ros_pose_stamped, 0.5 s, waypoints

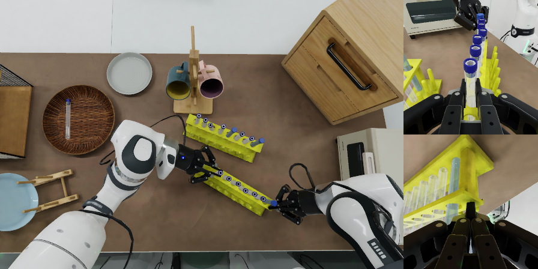R 342 -223 104, -22 62 -75, -95 -33 1, 0. L 461 -36 130, -35 -85 -39, -92 38 0, 15. Camera 464 36 897, 16 -3 -99, -1 -100 2
right_pose: {position: {x: 0.3419, y: -0.2234, z: 0.1042}, orientation: {x: -0.761, y: 0.544, z: 0.289, w: 0.203}}
right_gripper: {position: 0.0002}
left_pose: {position: {x: 0.4605, y: -0.0365, z: 0.1302}, orientation: {x: 0.464, y: -0.694, z: 0.307, w: 0.457}}
left_gripper: {position: 0.0146}

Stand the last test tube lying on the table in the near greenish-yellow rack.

right_pose: {position: {x: 0.3361, y: -0.2258, z: 0.0922}, orientation: {x: -0.767, y: 0.539, z: 0.283, w: 0.202}}
right_gripper: {position: 0.0000}
left_pose: {position: {x: 0.4587, y: -0.0341, z: 0.1241}, orientation: {x: 0.467, y: -0.698, z: 0.307, w: 0.447}}
left_gripper: {position: 0.0000}
